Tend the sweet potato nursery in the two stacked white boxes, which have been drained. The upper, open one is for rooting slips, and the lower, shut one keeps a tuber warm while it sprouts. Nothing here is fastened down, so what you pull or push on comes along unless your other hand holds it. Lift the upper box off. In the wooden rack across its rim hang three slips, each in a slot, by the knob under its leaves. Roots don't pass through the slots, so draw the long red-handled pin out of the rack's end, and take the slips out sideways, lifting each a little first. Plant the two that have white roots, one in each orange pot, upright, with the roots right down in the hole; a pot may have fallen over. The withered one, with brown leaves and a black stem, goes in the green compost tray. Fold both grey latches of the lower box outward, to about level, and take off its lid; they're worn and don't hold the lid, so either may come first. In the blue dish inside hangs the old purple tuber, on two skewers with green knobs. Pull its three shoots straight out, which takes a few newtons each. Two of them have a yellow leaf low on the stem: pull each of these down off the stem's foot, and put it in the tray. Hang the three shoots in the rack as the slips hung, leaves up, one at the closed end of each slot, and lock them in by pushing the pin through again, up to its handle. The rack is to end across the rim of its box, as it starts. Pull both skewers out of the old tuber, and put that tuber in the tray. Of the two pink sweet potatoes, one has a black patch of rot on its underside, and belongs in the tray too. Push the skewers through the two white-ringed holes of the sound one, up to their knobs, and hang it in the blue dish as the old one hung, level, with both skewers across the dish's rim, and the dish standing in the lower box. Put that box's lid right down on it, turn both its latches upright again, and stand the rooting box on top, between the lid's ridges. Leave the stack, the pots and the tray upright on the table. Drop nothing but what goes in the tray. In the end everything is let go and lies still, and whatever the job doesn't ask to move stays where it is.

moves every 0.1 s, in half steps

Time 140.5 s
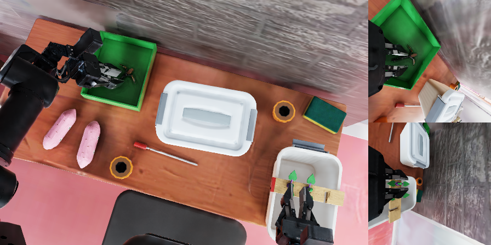C580 R567714247518547586598500480023e565655120 L457753327569572501529473408030e407673252

L499434503
L498420501
L499430503e474492486
L498450501e486496490
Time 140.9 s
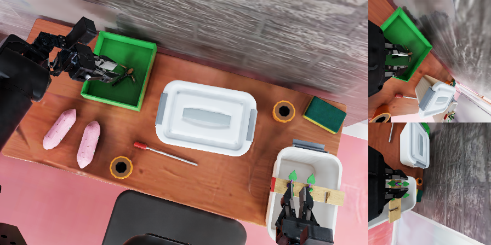C580 R567714247518547586598500480023e565655120 L456740327569572501529474408030e401670250

L500476500
L498492501
hold
hold
R501518515500502500500
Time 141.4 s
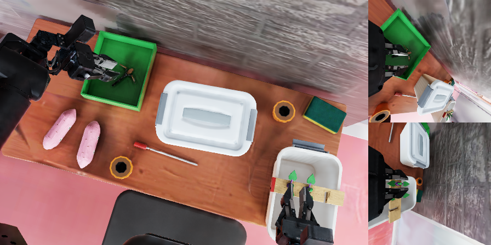C580 R567714247518547586598500479023e565656121 L456738327569572501528474408030e400670249

R504536528500506500500
R506540528
R505534519
R504518509502500499477
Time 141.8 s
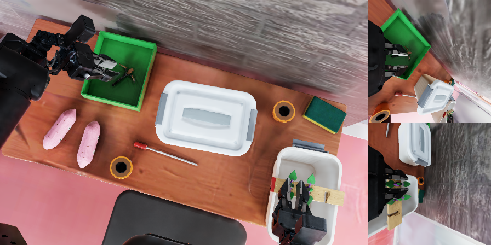C580 R568721251520547586597500477019e564661125 L456738327569572501528474408030e400670249

R501506504502498499477
R501500502500498500486
R503502501499500498495
R503502501499500498495
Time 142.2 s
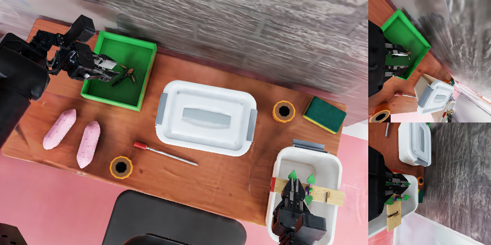C580 R568722251520547586597500477006e564662125 L456738327569572501528474408030e400670249

R500502500499500498495
R500492500
R500484500
R500482489
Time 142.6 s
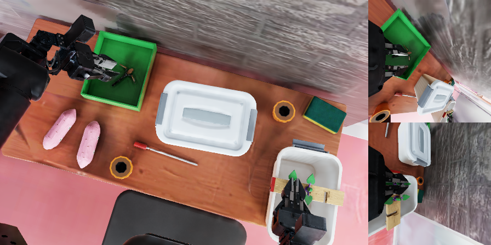C580 R567720251520547586597500477006e564661124 L456738327569572501528474408030e400670249

R497486475
R493494458
R491496448
R492484450
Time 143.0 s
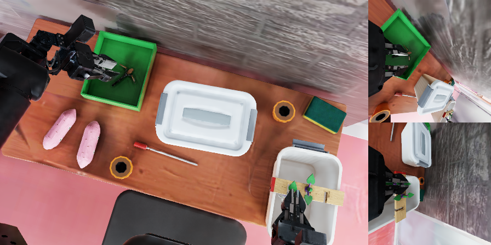C580 R566717243520547586597500477006e563654119 L456738327569572501528474408030e400670249

R493468458e488448468
R495438476e491446471
R499420485
R500428494
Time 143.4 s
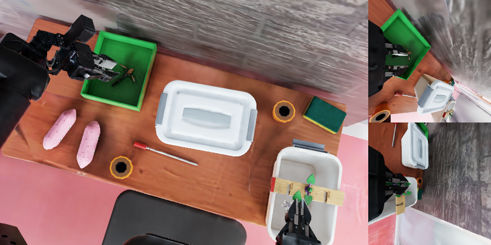C580 R565707239520547586597500477006e562645114 L456738327569572501528474408030e400670249

R500450494
R500476496
R499492498
hold
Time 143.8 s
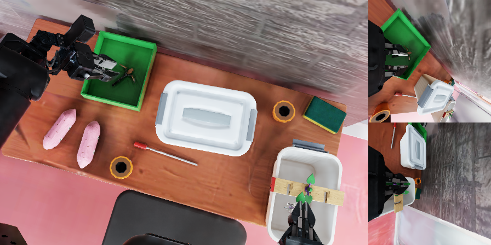C580 R565701238520547586597500477006e563640113 L456738327569572501528474408030e400670249

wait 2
R477502507500484500495
R453506511500470500495
R423510518500454500495
R400514525500444500495
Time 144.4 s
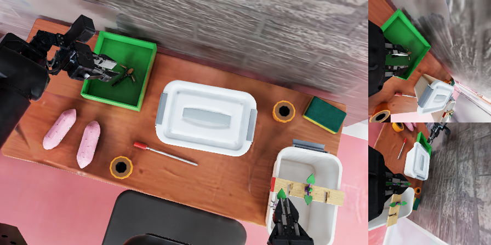C580 R553702241498548588600501502006e571642116 L456738327569572501528474408030e400670249

R389512529502440499495
R383512531502442499495
R380512534502444499495
R377508538504444499495
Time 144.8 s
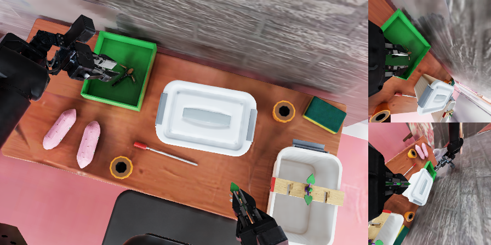C580 R532706245467549581593501537006e583652126 L456738327569572501528474408030e400670249

R378506539506442500495
R378506539504444500495
R381508541504444499495e492596614
R378502544506444500495
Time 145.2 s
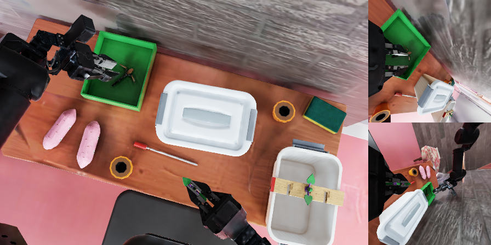C580 R503709250434549557566502575006e586672149 L456738327569572501528474408030e400670249

R378502546507444502495
R378504544504442500495
R405504538504456500495
R434498534506468500495
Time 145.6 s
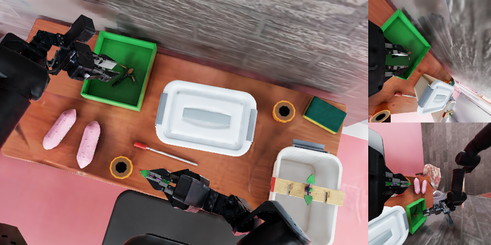C580 R482711255417547531536502593006e581683173 L456738327569572501528474408030e400670249

R468500516504484499495
R490496512
R500500504
R499500503
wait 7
R479514506
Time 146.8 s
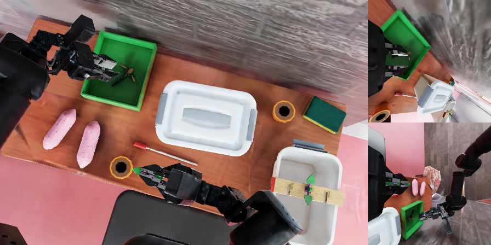C580 R478712257417547528532500595006e578685178 L456738327569572501528474408030e400670249

R456528512
R440530512
R440530512
R441530514
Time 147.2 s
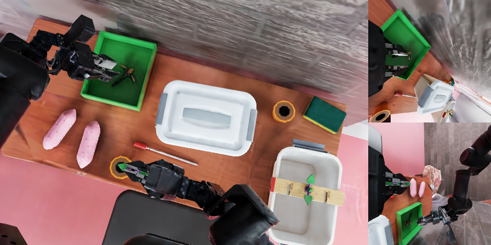C580 R468718260417547528532500595006e571688182 L456738327569572501528474408030e400670249

R441532514
R445530512
R449530511
R471528507
